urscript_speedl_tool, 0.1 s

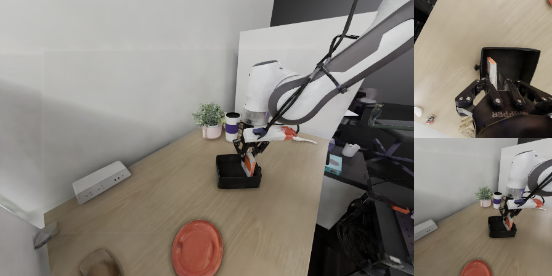R 156 373 425, -1 100 -1, -100 -1 -5, 34. Camera 463, -2 53 85, 100 4 0

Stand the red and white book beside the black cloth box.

speedl(in_tool([0.000, 0.000, 0.000, 0.02, 0.00, -0.04]), a=5)
rq_move(254)
